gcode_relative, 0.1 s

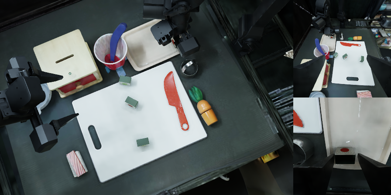R 115 -255 39, -2 -3 -100, 100 -1 -2, 49. L -4 106 313, -1 -79 -61, -100 1 0, 86. Camera -195 7 870, 20 -10 -98, -44 -90 0

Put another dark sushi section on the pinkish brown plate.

T1 G91 G1 X0.0 Y0.0 Z0.0 A0.3 B0.1 C0.1 S50.7
